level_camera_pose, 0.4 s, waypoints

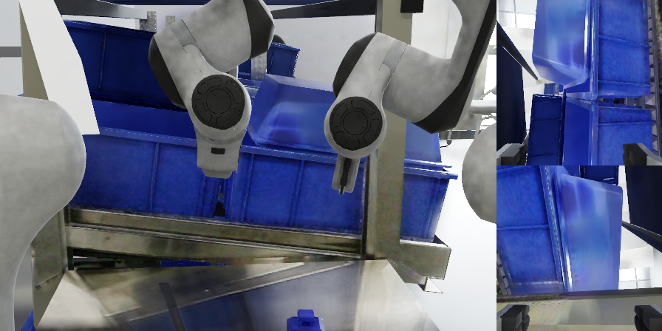R 190 197 1007, 18 24 95, 21 -96 21, 78. L -44 171 1003, -2 25 97, -9 96 -25, 78. Camera 451, 0 24 97, 100 0 0
R548549502518524595521404521078 L489543501498525597491596475078

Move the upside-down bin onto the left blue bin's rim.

R543557510504523597518404522078 L502551508510525596484596476078
